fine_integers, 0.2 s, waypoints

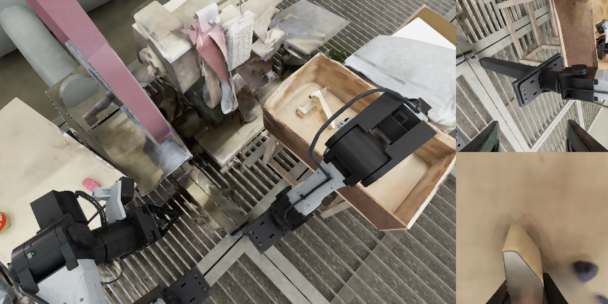R -1 -472 16, 0 2 -100, 12 -99 -2, 19. L 133 55 233, -5 -71 -70, -19 -68 71, 48. Camera -5 -4 821, 29 -20 -94, -60 -80 -1
-87,-47233,1639,-31166,-1833,5,1906,13324,5477,23260,23358,-2433,391,4847

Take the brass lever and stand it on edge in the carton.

16,-47226,732,-31233,-1812,-24,0,13327,5485,23234,23367,-2429,388,4870
